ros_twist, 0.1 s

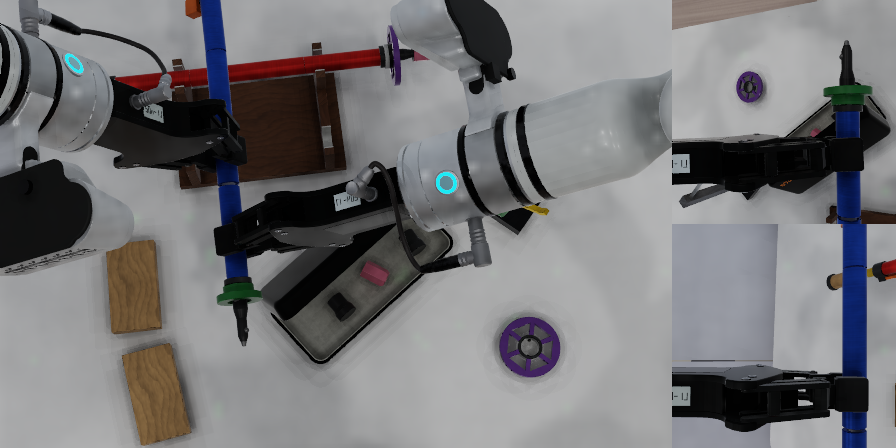R 336 58 215, 2 86 -51, 1 -51 -86, 14. L 400 62 220, 0 -50 -86, 6 86 -50, 15. Camera 152 22 924, 25 -4 -97, -16 -99 0

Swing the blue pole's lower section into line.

right_twist: {linear: {x: 0.022, y: 0.003, z: -0.002}, angular: {x: 0.00, y: 0.00, z: 0.00}}
right_gripper: {position: 0.000}
left_twist: {linear: {x: 0.002, y: 0.005, z: -0.002}, angular: {x: 0.00, y: 0.00, z: 0.00}}
left_gripper: {position: 0.000}
